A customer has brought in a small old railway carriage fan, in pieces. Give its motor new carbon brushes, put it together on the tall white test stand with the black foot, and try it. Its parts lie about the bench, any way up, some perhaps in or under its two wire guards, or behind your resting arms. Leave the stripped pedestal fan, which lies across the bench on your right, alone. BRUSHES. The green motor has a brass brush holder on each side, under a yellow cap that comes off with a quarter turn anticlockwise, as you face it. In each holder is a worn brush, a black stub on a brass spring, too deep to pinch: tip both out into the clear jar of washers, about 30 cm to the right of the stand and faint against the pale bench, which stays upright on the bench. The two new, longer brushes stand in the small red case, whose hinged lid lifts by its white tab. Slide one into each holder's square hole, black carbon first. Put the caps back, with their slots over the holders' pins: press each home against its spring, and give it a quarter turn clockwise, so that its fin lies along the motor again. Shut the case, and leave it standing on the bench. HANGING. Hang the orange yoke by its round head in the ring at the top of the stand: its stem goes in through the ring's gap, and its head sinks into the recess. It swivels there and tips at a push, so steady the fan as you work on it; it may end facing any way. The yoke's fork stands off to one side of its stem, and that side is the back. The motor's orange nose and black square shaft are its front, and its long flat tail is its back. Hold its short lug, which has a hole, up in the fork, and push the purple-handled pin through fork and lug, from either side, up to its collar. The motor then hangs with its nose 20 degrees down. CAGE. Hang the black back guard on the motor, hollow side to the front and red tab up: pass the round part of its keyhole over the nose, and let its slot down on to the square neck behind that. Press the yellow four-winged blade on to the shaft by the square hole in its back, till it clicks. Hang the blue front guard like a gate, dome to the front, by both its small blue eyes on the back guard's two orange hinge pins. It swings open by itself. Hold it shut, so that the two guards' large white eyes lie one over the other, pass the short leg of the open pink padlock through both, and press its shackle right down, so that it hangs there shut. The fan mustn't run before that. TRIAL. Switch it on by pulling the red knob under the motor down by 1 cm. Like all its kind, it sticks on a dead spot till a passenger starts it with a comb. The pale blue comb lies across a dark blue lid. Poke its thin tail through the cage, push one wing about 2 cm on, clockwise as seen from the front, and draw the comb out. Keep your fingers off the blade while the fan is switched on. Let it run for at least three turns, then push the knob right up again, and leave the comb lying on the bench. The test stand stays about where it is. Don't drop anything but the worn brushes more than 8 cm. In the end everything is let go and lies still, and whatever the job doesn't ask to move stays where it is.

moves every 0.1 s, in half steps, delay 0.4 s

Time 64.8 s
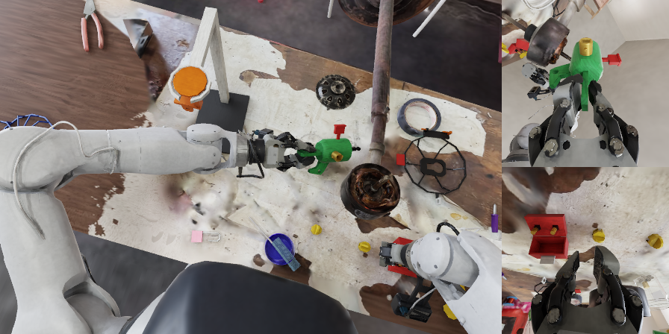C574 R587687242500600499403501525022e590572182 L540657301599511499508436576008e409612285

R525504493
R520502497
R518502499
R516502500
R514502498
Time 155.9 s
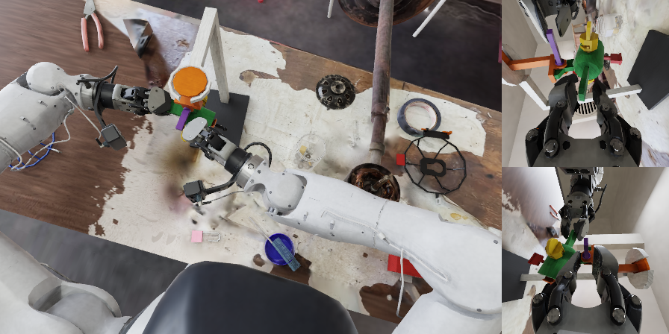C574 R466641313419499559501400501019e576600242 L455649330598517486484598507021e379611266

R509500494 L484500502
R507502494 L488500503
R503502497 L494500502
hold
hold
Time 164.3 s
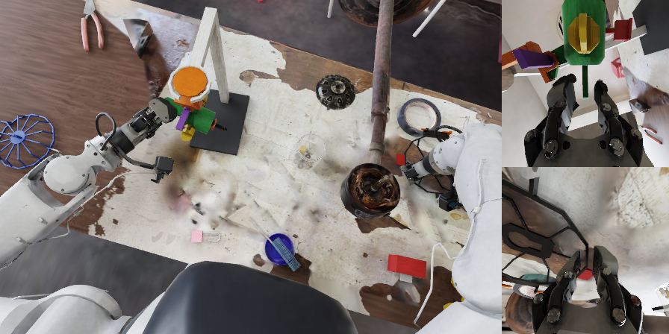C574 R618704299500600501407501464019e589603235 L456649330572517567468594511026e359636226

R498500501499500498493 L506500507
L506502507
L506502509
L506502507
L503500503500500500474
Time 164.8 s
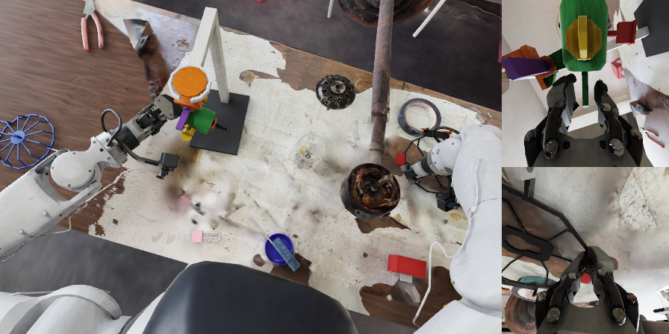C574 R618705299501600501407501464004e589604235 L459649332572517567468594511026e359632231

L501500502499500498474
L499498502499500498487
L498500501500500500493
L498500501502500499493
L499500502500500500493
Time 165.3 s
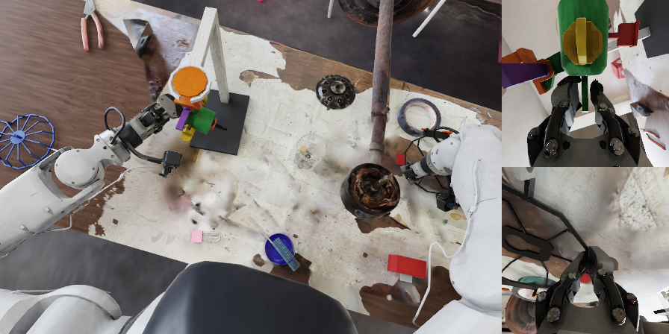C574 R618705299501600501407502464004e589603235 L460650333572517567468594511011e360630233

hold
hold
hold
hold
R500486500 L504500507500514500493
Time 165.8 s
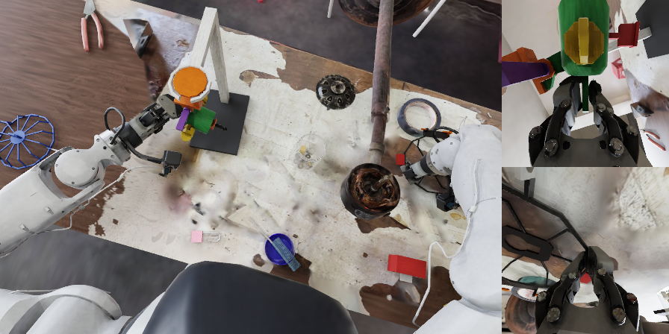C574 R618705299501600501407502464004e589603235 L460650333572516567468594511008e360630234

R500470500 L510500514500528500493
R503460503 L511500520502532501493
R501460502 L511500520502534501493
R496454499 L512502515501530502493
R489450497 L512502513501524502493
R489454497 L509502510500520500493
R493474498 L506502507500512500493
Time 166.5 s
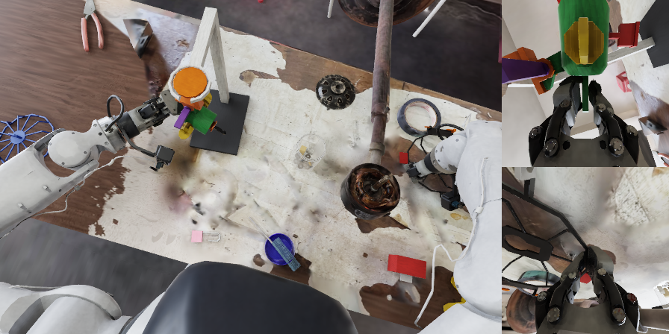C574 R618700299502600501407502464004e589600234 L462650335584516551472594517008e362622241

R495480497 L501502504
R495480495
R496476499
R496480499
R496484499
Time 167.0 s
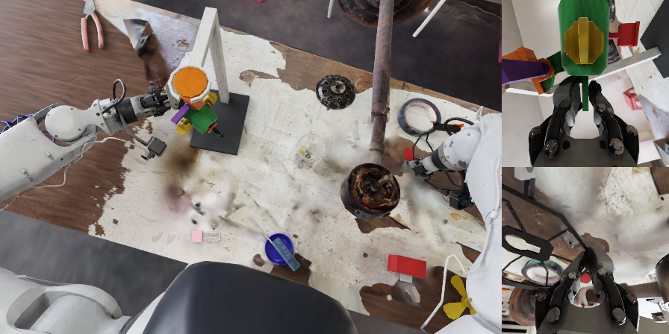C574 R616691298502600501407502464004e588595231 L464650338592516536475594522008e368612251

R496486499
R498486499
R498484499
R498488499
R498494501
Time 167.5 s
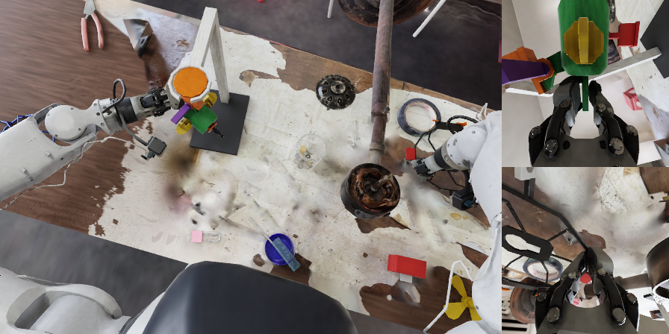C574 R615687297502600501407502464004e587592229 L464650338592516536475594522008e368612252

hold
hold
hold
R473460499505502511497
R446420500510504522497
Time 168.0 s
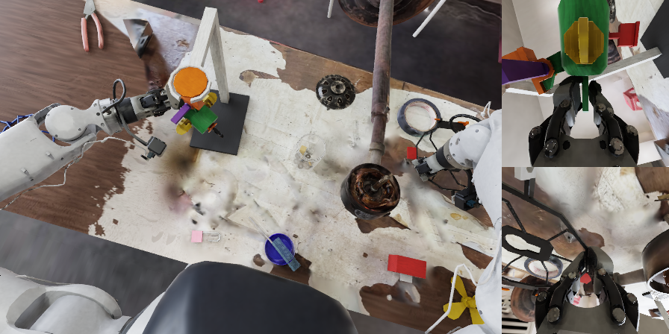C574 R614684297502600501407502464004e587590227 L464650338592516536475594522008e368612252

R431402504516506529497
R424410502516506531497
R421414498516506531497
R419412501516504531497
R421410500516504531497
R421412500516506531497
R421412498515506533497
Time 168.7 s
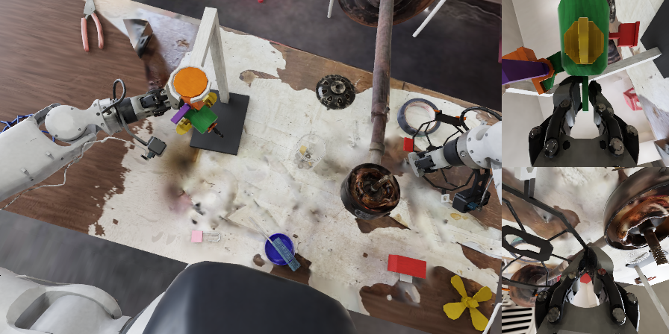C574 R598666296480597511406485468004e589582218 L464650338592516536475594522008e368612252

R420412496515504533497
R423412498516504531497
R423412498516506531497e500484452
R419416499516506531497e500488454
R418426497516506531497
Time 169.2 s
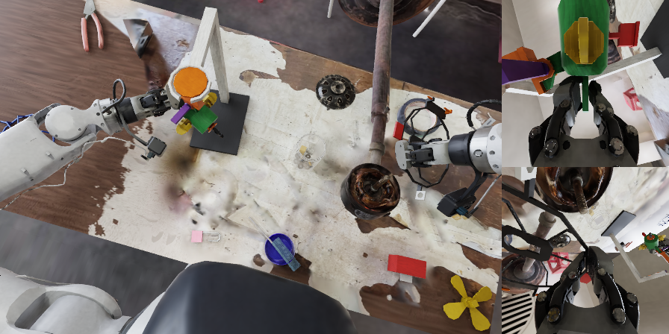C574 R577644296454585525412462470004e591577205 L464650338592516536475594522008e368612252

R422444496516504531497
R428460494514504529497
R445474494510504522497
R441486495512504524497
R431494498514504527497
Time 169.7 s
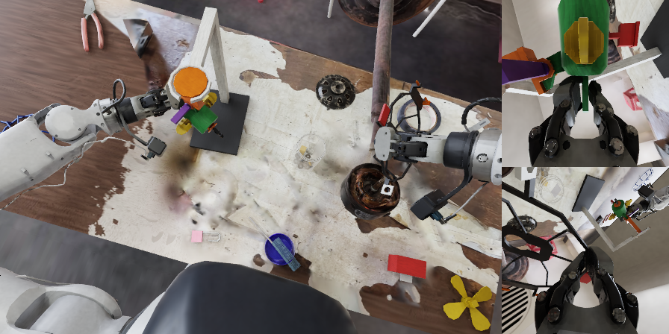C574 R557624297435565539424443468004e593575194 L464650338592516536475594522008e368612252

R444502492508502523497
R447508494510502522497
R437512496513504526497
R444518492508502521497
R444522492508502521497
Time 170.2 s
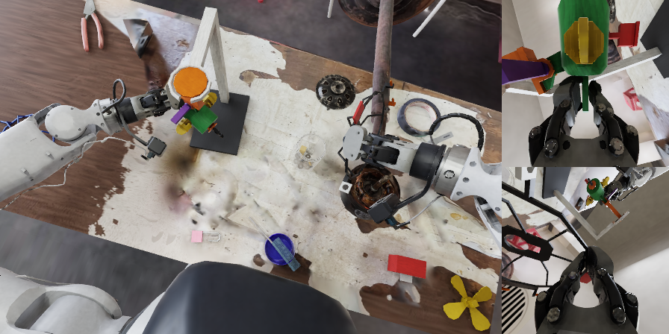C574 R541620296424544548437431465004e595577188 L464650338592516536475594522008e368612252

R439524498511504526497
R442530493508502523497
R442530493508502523497
R434528495509502527497
R442530493506502523497
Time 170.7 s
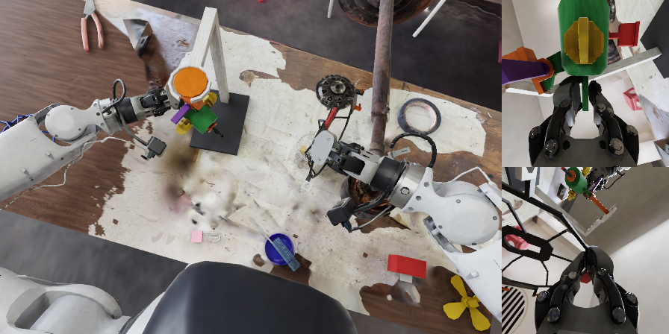C574 R527622296420522556450424459004e598579190 L464650338592516535475594522008e368612252

R442532493506502521497
R436532494509502525497e510556582
R440534493506500523497e510564578
R443532495507502525497
R439532496509504527497
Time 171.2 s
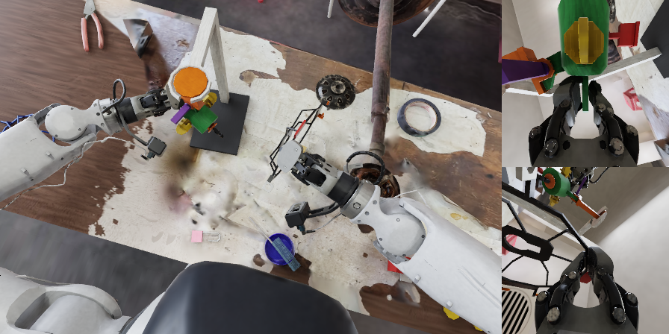C574 R513628296420500560465419453004e598584203 L464650338592516535475594522008e368612252

R443534495506502523497
R456534497505502517497
R467530501504502514497
R473528501503502512497
R480520501503502510497e491548527
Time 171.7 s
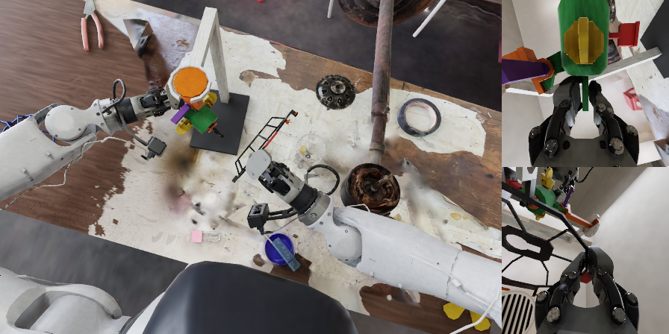C574 R498635295424477561481418446004e597598224 L464650338592516535475594522008e368612252

R483508507
R489498511
R489492511
R490494509
R490494509
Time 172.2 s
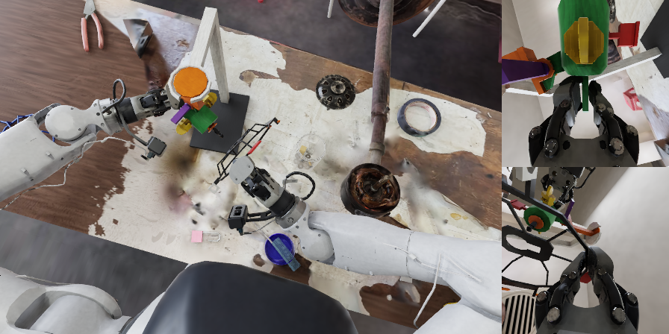C574 R490641295428468561488419443004e593611235 L464650338592516535475594522008e368612252

R490494511
R492494508
R497496503
hold
hold
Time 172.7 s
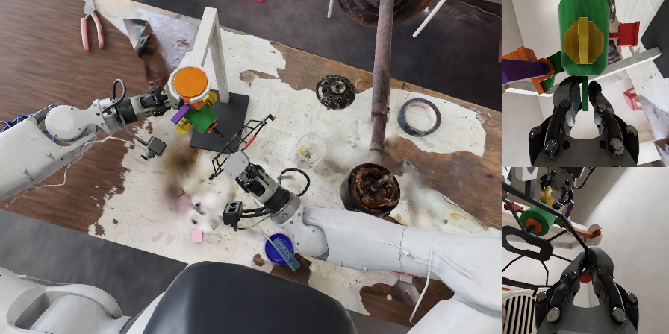C574 R488640297428467562488419443004e591612237 L464650338592516535475594522008e368612252

hold
R490494509
R479490514
R475488515
R479490514
R485492514
R492496508
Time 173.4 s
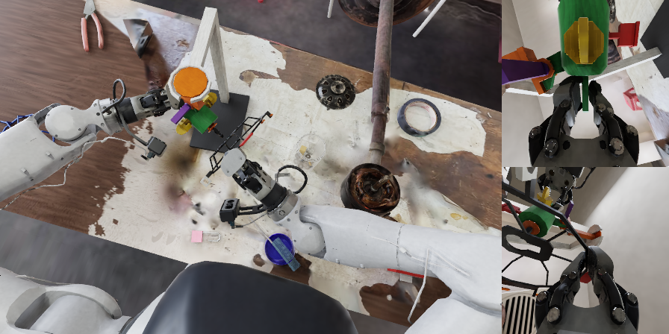C574 R486639299429467562488419443004e589611238 L464650338592516535475594522008e368612252

R491496506
R490496509
R488496509
R490496509
R489496507
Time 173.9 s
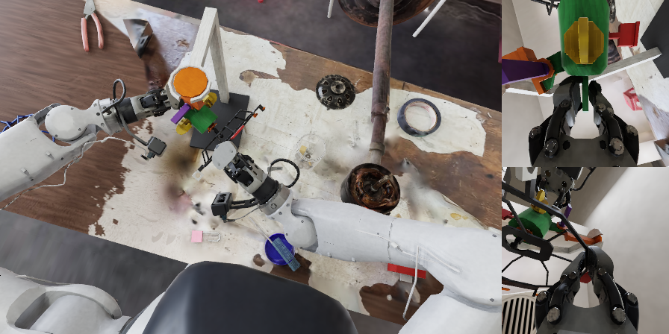C574 R482637302428467562488419443004e586610241 L464650338592516535475594522008e368612252

R495496505
hold
hold
hold
R499500502
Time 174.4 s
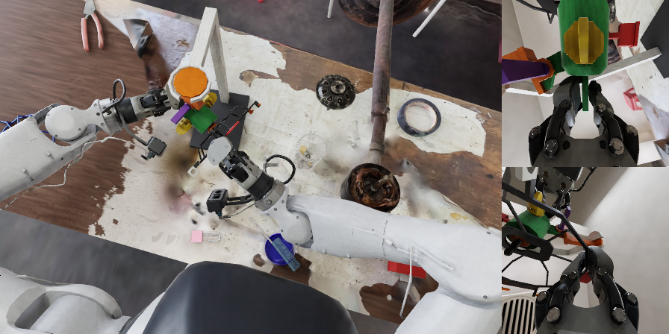C574 R479636303428467562488419443004e584610242 L464650338592516535475594522008e368612252

R497498503
R493498506
R491496506
R491496506
R489496507
R493500504
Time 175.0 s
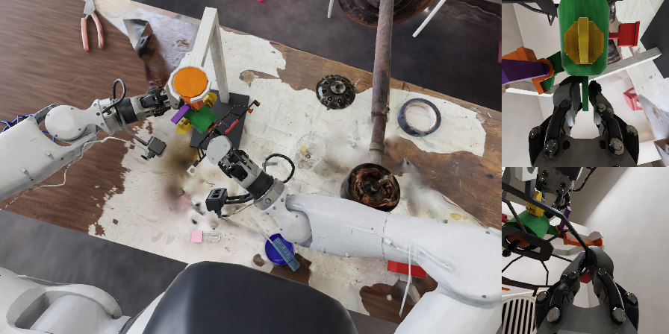C574 R479636304428467562488419443004e583610242 L464650338592516535475594522008e368612252

R496506501
R499512502
R497514503
R497514503
R497514503
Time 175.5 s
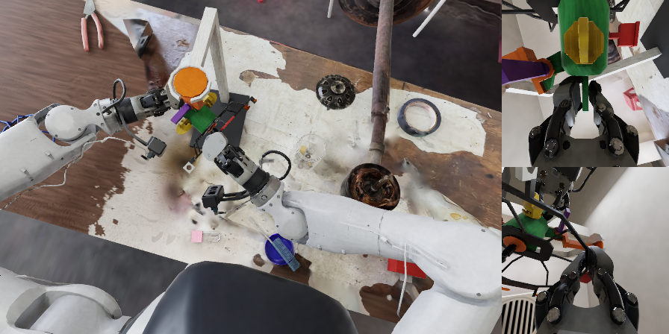C574 R477635306428467562489419443004e582610243 L464650338592516535475594522008e368612252

R499516502
R499516502
R499516502
R497516503e486500508
R499512502e487496506
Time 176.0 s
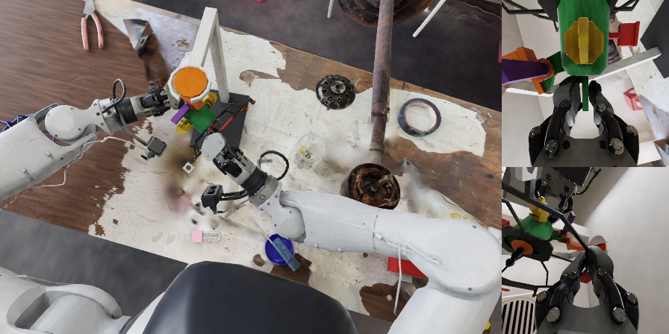C574 R476638306428467561488419443004e581612244 L464650338592516536475594522008e368612252

R500506500
hold
hold
hold
R500500500500500500514
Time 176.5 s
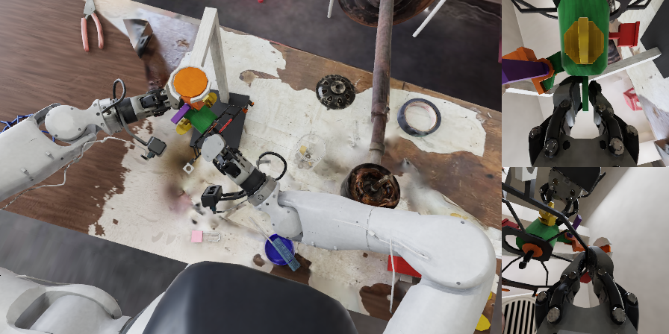C574 R475641307428467562489419443004e579613246 L464650338592516535475594522008e368612252

R500500500500500500514
R500502500500500500510
hold
hold
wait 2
R522510482
